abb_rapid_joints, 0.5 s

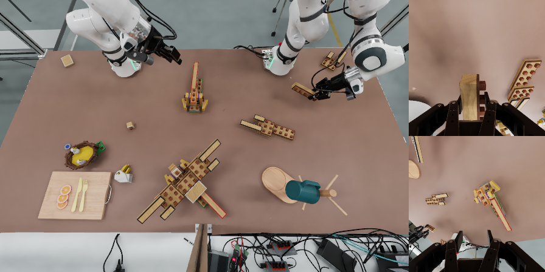R joints 12 -24 29 -131 42 115 53, 280 -108 383, -15 45 -88, -53 -79 -31, 54. L joints -76 25 109 -155 -50 109 3, 286 617 122, -3 -54 -84, 94 -31 16, 44. Camera 827 28 939, -34 -2 -94, 0 100 -2
T_ROB_R: MoveAbsJ [12.1,-24.3,28.5,-131.3,42.4,114.9,53.3], vmax, fine, tool0;
T_ROB_R: g_MoveTo 53.8;
T_ROB_L: MoveAbsJ [-76.2,25.2,108.9,-154.8,-49.6,109.4,3.3], vmax, fine, tool0;
T_ROB_L: g_MoveTo 43.7;

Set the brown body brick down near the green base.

T_ROB_R: MoveAbsJ [14.9,-19.1,33.8,-132.6,50.8,125.3,56.5], vmax, fine, tool0;
T_ROB_R: g_MoveTo 53.1;
T_ROB_L: MoveAbsJ [-84.6,26.1,108.4,-151.0,-52.8,100.7,5.0], vmax, fine, tool0;
T_ROB_L: g_MoveTo 3.6;
